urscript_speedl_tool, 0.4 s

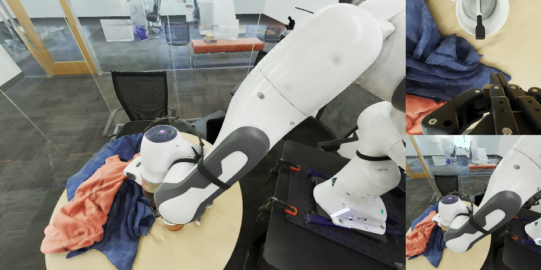R -164 584 219, -22 97 -10, 41 -1 -91, 3. Camera 805, 1 71 71, 100 -1 0

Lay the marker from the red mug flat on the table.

speedl(in_tool([0.097, -0.028, 0.147, 0.00, -0.23, -0.03]), a=5)
rq_move(137)
